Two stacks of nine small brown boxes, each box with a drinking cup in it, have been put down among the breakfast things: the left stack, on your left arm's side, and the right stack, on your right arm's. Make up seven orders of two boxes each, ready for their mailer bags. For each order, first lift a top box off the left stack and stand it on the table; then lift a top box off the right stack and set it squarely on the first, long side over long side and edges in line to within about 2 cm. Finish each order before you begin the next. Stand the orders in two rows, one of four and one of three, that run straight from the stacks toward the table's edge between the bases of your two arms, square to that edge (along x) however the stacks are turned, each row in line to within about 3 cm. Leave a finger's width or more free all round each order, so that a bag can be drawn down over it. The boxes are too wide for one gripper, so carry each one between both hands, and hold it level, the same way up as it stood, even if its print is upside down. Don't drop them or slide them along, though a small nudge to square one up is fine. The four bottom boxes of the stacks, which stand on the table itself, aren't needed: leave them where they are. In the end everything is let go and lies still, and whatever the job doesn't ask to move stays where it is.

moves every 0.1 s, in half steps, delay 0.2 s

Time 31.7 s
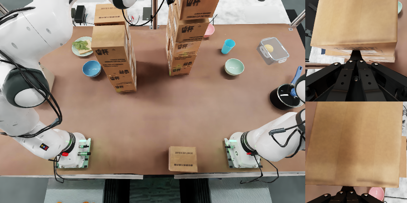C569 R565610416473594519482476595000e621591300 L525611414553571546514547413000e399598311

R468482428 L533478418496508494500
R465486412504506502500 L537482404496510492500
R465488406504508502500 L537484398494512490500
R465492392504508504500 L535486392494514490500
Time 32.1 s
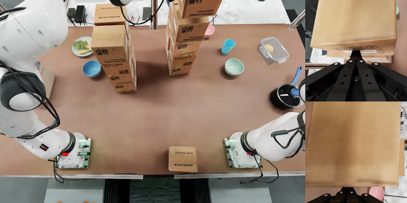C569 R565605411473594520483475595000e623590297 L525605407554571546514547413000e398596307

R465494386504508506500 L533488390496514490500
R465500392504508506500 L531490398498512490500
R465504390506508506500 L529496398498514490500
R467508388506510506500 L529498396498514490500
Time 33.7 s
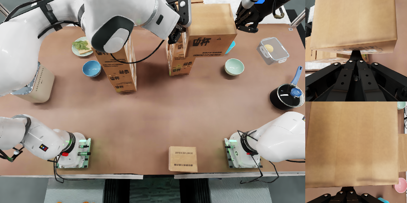C569 R565606357478595522496476597000e648589257 L525608358558572538501546411000e383586279

R471526414508506510500 L527508398496508490500
R469530412506504512500 L525510398498506490500
R465532410504504514500 L525512398498506490500
R463534408502502516500 L523512400498506492500
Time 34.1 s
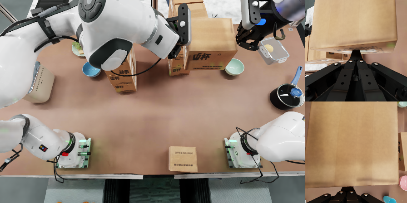C569 R566609344479595524498475597000e654593248 L525612346559572537499546411000e379585273

R463540408502502516500 L523516398500506492500
R463542408502502516500 L521518398500504492500
R465540414504504514500 L523516404500504492500
R465536424504504514500 L521512416502504492500
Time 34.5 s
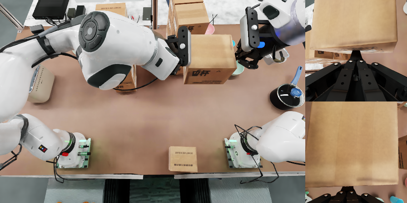C569 R565615332479595523499476597000e659598241 L525617334558573536499545411000e376585267

R466530438504504514500 L524506428502506492500
R468526450504502516500 L526500440504506492500
R470520460504502516500 L526494450504506492500
R470514468504502514500 L528490458504504490500
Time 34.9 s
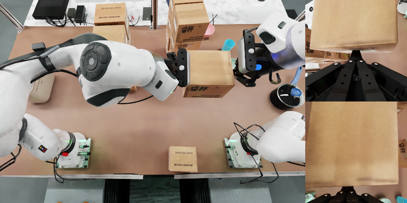C569 R564621321479595524500476597000e664602236 L524623324557573536499545411000e373586261

R472510472504502514500 L530486462502504490500
R470508476502502514500 L530484464502504492500
R470508478502502514500 L530482466502506492500
R470506478502502514500 L530480466504506492500
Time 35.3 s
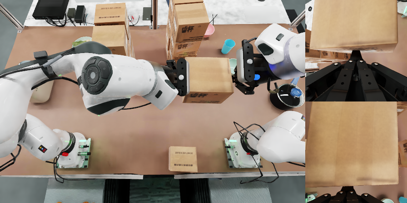C569 R564624317479595524500475597000e666605234 L524626320557573537499545411000e373586260

R470506476504502514500 L530480466504506492500
R470504480504502514500 L530476468504506490500
R470500484504502514500 L530472472504506490500
R470496488502502516500 L530470476502506490500
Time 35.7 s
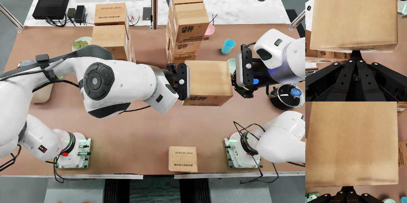C569 R564626315479595524500476597000e667606233 L524628318557574537499545411000e372587259

R470496492502500516500 L532468480502504490500
R472494494502500514500 L532468480502504490500
R472494494502500514500 L532468480502506490500
R472494494502500514500 L532468480502506490500
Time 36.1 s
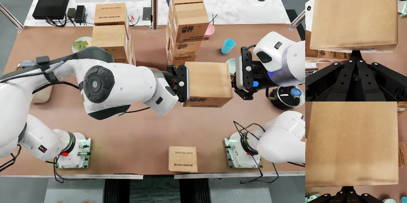C569 R564626314479595524501475597000e668607232 L524628317557574537499545411001e372587258

R472494494502500514500 L532468480502506490500
R472494494502500514500 L532468480502506490500
R472494494502500514500 L532468480502506490500
R472494494502500514500 L532468480502506490500
R472494494502500514500 L532468480502506490500
R472494494502500514500 L532468480502506490500
R470504480502500514500 L530478466504506492500
R470514466502500514500 L530488450504506492500
R468532442502500514500 L526504428504506492500
R466544426504500516500 L523514412504504492500
R468538434504502516500 L523506420504506490500
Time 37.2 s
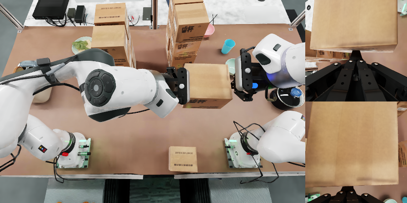C569 R564628312479595524500476597000e669608232 L523630315556574537499545411001e372587258

R470542432504502516500 L521508418504506490500
R470546434504502518500 L521510418504506490500
R470548436504500516500 L521514420504504490500
R468554434504500516500 L521520416504504490500
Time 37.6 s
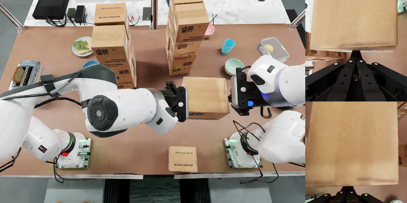C569 R563635302480595523500476597000e673613229 L523637305555574538499546411001e370588254

R468556432504502518500 L521522414504504490500
R470552438504502518500 L521518420504506490500
R472554440504502518500 L521518420506506490500
R472556440506502518500 L523520422506504490500
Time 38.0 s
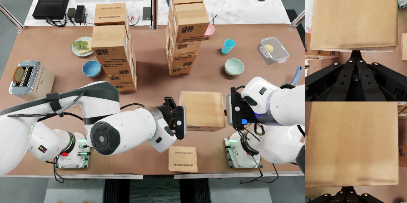C569 R562644292480595523500476597000e677618227 L521647295554575538500546411001e369589250

R474552444504502518500 L524516428506504490500
R474556446504502518500 L526518430506504490500
R474556446504500518500 L528520432506504488500
R474552450504500518500 L530516436506502488500
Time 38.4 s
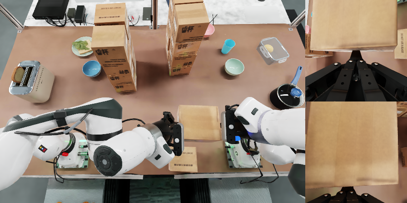C569 R561654282480595523500476597000e682624226 L520656285553575539499546411001e369590247

R474554448504500520500 L530518434506502488500
R474556448504500520500 L532518434506502488500
R474552452504502520500 L534514436508504488500
R476554454504502520500 L536518436508504488500
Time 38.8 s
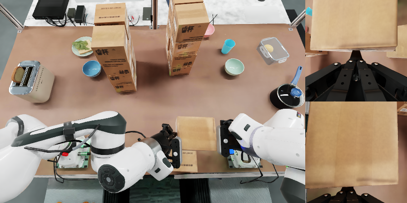C569 R560665274480595523499476597000e686628226 L519667276552576540500546411001e370592243

R476556454504500520500 L538522436506504486500
R476552458504500520500 L540520438506504486500
R476554458504500520500 L542522440506504486500
R476556460502500520500 L546524440506504486500
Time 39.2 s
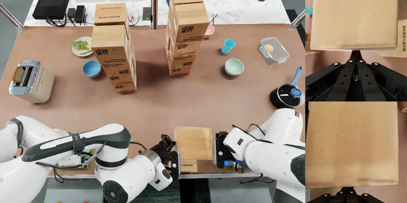C569 R559676266479595523499476597000e690632228 L518678268551576541501547412001e373594239

R476554462502500518500 L548522442506504486500
R476558464502500518500e524526516 L550526444506504486500
R474560462500500516500e520518514 L552528444506506486500
R474558464500500516500 L556526444506506484500
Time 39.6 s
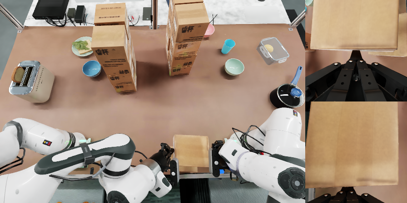C569 R559688259479595524499476597000e692634230 L518690262550576541502547412001e376597234

R476552472500500514500 L558522448506506484500
R476542476500500514500 L560512454504506484500
R476534480498500514500 L560502456504506484500
R478522482498500512500 L562488458502508484500
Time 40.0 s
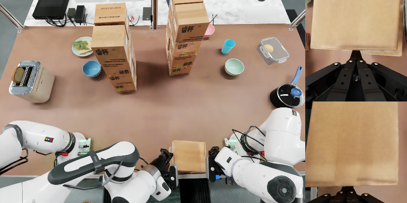C569 R559699254478594524499475597000e694637229 L518701257549576542502548412001e381600230

R478518484496498512500 L564480458502508484500
R478514486496498512500e502490510 L566476458500508484500
R476512486496498512500e502494508 L566474458500508484500
R476506490498500512500 L568468458498508482500
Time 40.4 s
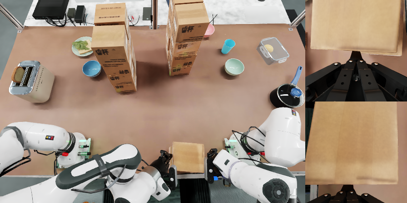C569 R559705253477594524499475597000e694637230 L517708257549576544502549413001e384603227

R476502494500498512500 L566470456498506484500
R474500494500498514500 L564474454498506484500
R474502494498498514500 L562480454498506484500
R476500494498498516500 L560482454500508484500
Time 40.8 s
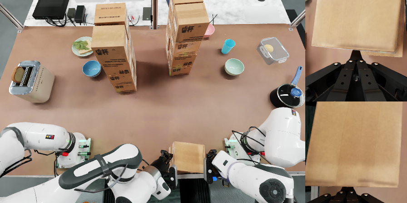C569 R560708252479595524499475597000e694637230 L518709257549576543502549413001e385604226

R474498496498498516500e508502510 L558480454500508486500
R476494496498500516500e506500508 L558474454500508486500
R478494496498500516500 L558470454498508486500
R480492498498500514500 L560466454498506484500
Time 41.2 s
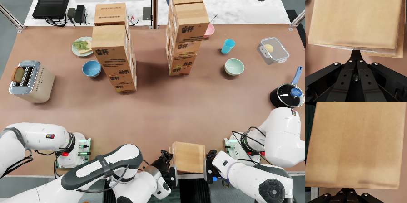C569 R560709252478595524499475597000e694637230 L519711257549575544502549413000e386605225

R480490498498500514500e504500506 L560466454496506486500
R480490498500500514500e504500506 L560466454498506486500
R480490498500500514500e504500506 L560466454498508486500
R480490498500500514500e504500506 L558466454498508486500
R480490498500500514500e504500506 L558466454498508486500
R480490498500500514500e504500506 L558466454498508486500
R480490498500500514500e504500506 L558466454498508486500
R480490498498500514500e504500506 L558466454498508486500
R480460502502502514500 L552446450496512488500
R482430506506506512500 L544424448494518492500
R478422506506504512500 L540418444494516494500
R472418504506502512500 L534414440492516494500
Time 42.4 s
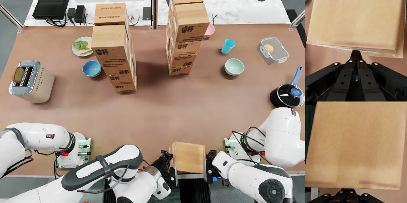C569 R560710252478595524499475597000e694637230 L519711257549575544503549413000e386605225

R466434502504500514500 L528426436490514496500
R464450502504500514500 L526438436490512496500
R462462504506500512500e490516474 L526448438488512496500
R460468502504500512500e486512472 L528452438488512494500
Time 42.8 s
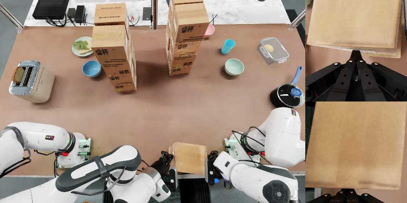C569 R560705250479595523499477597000e694637230 L519706256550575544501550413000e383604226

R462480500504502512500 L536462442488514494500
R464490498502502512500 L542470446488516492500
R466498496500504512500 L548474448488518492500
R466498494500504512500 L552476448488520492500
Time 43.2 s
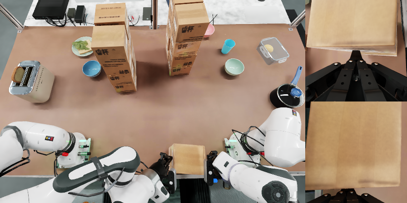C569 R559705250479595523501476597000e693637228 L517706254550575543501549413000e382603226

R466492496500504514500 L556474450488520492500
R466492498500504514500e492512484 L558472450490518492500
R466492498500504514500e494512484 L558470450490518490500
R466494502500504514500 L558468450490518490500
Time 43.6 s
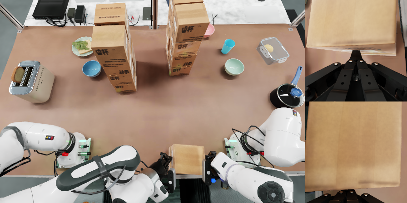C569 R559708250480595523502477597000e692638226 L517709254551575541499549413001e383604226

R466492504502504514500 L558466450490518488500
R464484506502504516500 L556462452492518490500
R466484506502504516500 L552462452492516490500
R468484506502504516500 L550462452492516490500
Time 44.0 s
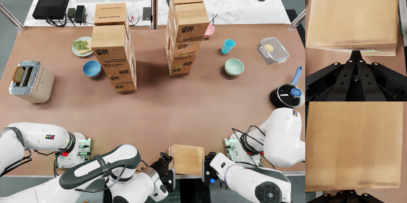C569 R559710249481595523502477597000e692639226 L518711254552576540497548412000e385604226

R468482506502504516500 L546460450492516490500
R468482506502504516500 L546460450492516490500
R468482506502502516500 L546460450492516490500
R468482506502502516500 L546460450492514492500
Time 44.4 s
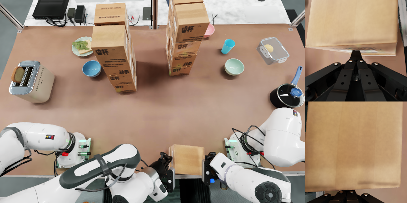C569 R559710249481595523503477597000e692639226 L518711254553576539497548412000e385604226

R468482506502502516500 L546460450492514492500
R468482506502502516500 L546460450492514492500
R468482506502502516500 L546460450492514492500
R468482506502502516500 L546460450492514492500
R468482506502502516500 L546460450492514492500
R488496504500502508500 L528476456492512496500
R506508502498504502500 L508492462492510502500
R526498502 L490482464492510502500
R546486500 L472468464492510502500
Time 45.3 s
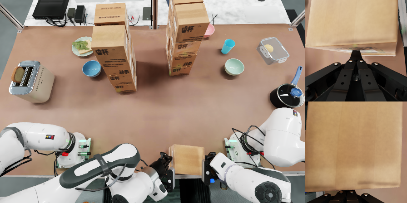C569 R559710249481595523503477597000e692639226 L518711254553576539497548412001e384604226

R548456498 L472438462492510500500
R544424502502500506500 L474414462492510500500
R538396518504500508500 L480404486492510502500
R532380530504502510500 L484406512492508504500
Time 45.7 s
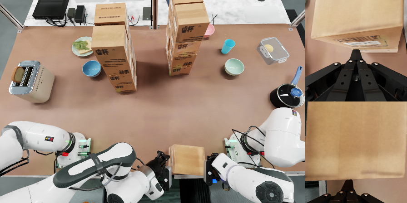C569 R564709248484596521503479598000e694640228 L513708255553575540498548413000e380603227

R528368560504502510500 L478412554492506506500
R527360584504502508500e520516522 L473420586494506510500
R511368616504500506500e496484504 L463430610496504512500
R491378638 L457440620496504512500
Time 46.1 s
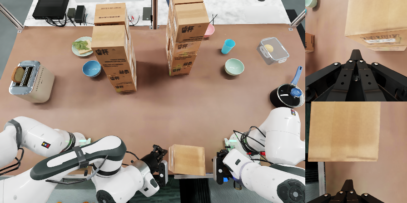C569 R568694252483596522504479598000e698643232 L509694264553574541500549413000e369598232

R463398650 L453448626498502512500
R439410656 L451452628500502512500
R415422657 L447452630502500512500
R401432653 L443448634504500510500
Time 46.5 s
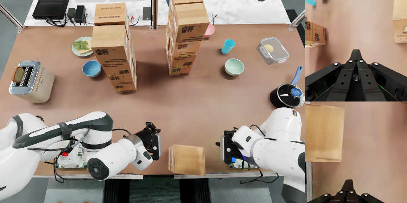C569 R567678271479595522504478598000e695639231 L501684288549576543501549413000e362594240

R387438649498498494500 L435444634508498510500
R379444645494496496500 L425440637510498510500
R373448643490494502500 L407438629512496510500
R371450641486494508500 L395434623514496510500
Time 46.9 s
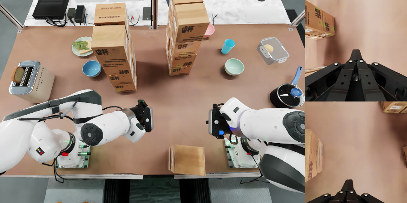C569 R555669293478594525506476597000e677621225 L491679312543578545502549413000e358592246

R369452643484494512500 L377436607514496510500
R369454643484496514500 L363436595514496510500
R365456645484496518500 L349438577514498510500
R361460645482496520500 L338438561514498510500
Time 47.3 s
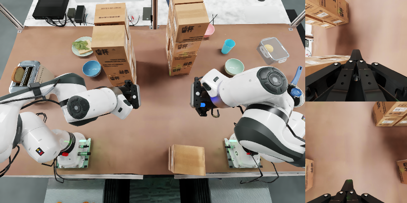C569 R538662312472594518506483598000e658601235 L475673333537578550505552415000e351594245

R359462645482494522500 L332436547514498510500
R355464643478494524500 L330434537514500510500
R355466645478494526500 L332424539512500510500
R355468649480494526500 L334416547512500508500
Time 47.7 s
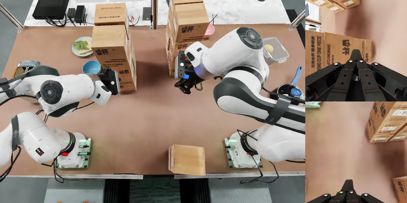C569 R521656332462592510506492599000e642589254 L451667346531578554507555417000e338602238

R357472655480496526500 L348404569512500508500
R359474657482496524500 L363396589512498508500
R367478655484496522500 L395400613512498510500
R373482651486496520500 L421402631508498512500
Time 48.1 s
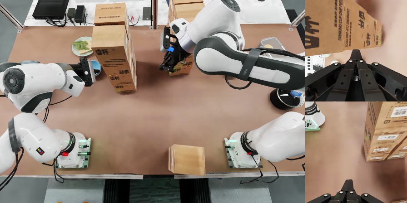C569 R503652352450586500505503600000e627586274 L427658354528577557508557418000e328614230

R387486637488496516500 L461430638506500512500e555400576
R399490627490494514500 L493458648502502512500e567378606
R415492605492494510500 L521488636500504512500
R429494586494496506500 L535506622498504512500
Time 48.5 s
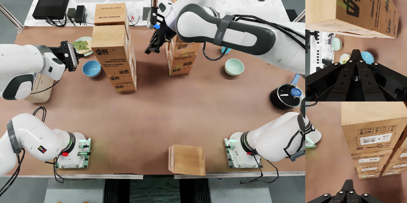C569 R487650373442581494504510599000e613591294 L414647368526574561510561422000e330613230

R448496556 L533504588500506512500
R464496532 L524492562502506510500
R478496514 L514480540504506508500
R488498506 L508472528504506506500
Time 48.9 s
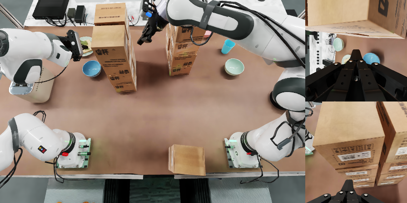C569 R479649385439579491502514599000e605597306 L416650381524576560509560420000e336601240

R490498504 L506470524506506506500
R492502502 L506472522506506506500
R492504504 L508478520504504504500
R492506504 L508490514
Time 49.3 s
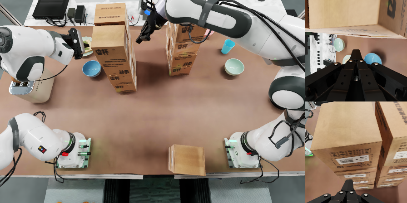C569 R478648386438578490501514599000e604599307 L417649383524576560508560421000e338599243

R494506504 L508498510
R496504502 L506504506
L502504504
hold
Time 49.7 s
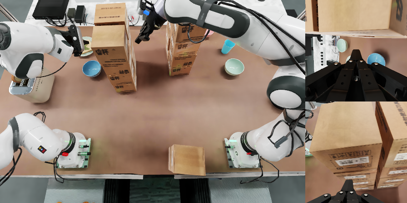C569 R477649386438578490501514599000e603599308 L418647385524576561506562421001e339598244

R504500502
R506500502 L498498496
R504500500 L498498496
L498498496
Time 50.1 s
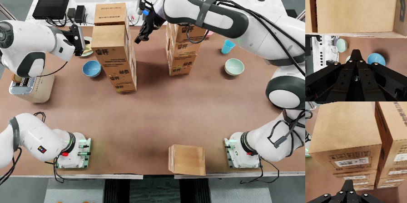C569 R476649386439578490502514599000e602599308 L418648386523576561506561421001e339597245

L498498496
L498498496
R488500502502500498500 L506498500
R470502508504502498500 L518496506
R448502508 L534498508
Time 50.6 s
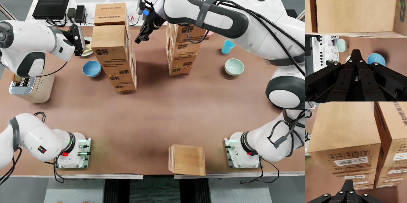C569 R477649387439579490502514599000e602600308 L418648386523576561506561421001e339597245

R432506508502504500500 L548500508
R428508510 L554504510
R430508514 L556508514
R438504512 L556508512498498498500
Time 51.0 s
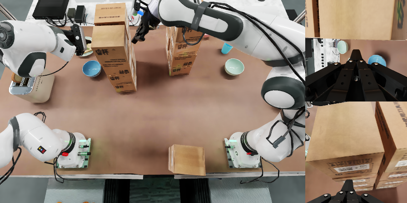C569 R471649386441580492503512599000e599602309 L421647386525575561505562422001e340597246

R444500510500500506500 L556506510
R454496506500500506500 L552504506498500494500
R452494498498500510500 L558502500498502494500
R454494496500500510500 L556502496498502492500
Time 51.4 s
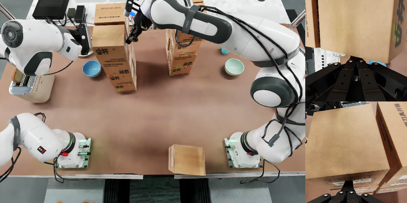C569 R465650387441581493504512599000e594606312 L425647387525575561504562422001e342595249

R456494494500500512500 L554502494500502492500
R462494490500500512500 L550500490500502492500
R466494488500500512500 L546500486500502492500
R468474486500500512500 L542480480498504492500
R468454486500500512500 L538458472496504492500
R470430482500500512500 L536432466498506492500
R472410476500500512500 L536412458498506490500
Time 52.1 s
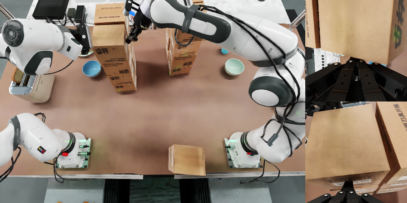C569 R465649387441580492504512599000e594607313 L426647387524576561504562422001e342594249

R484412450500502512500 L542414436498506488500
R496424426500502510500 L545428414498506488500
R496448428500502508500 L545454418496506488500
R499462412498502508500 L549472402496506490500
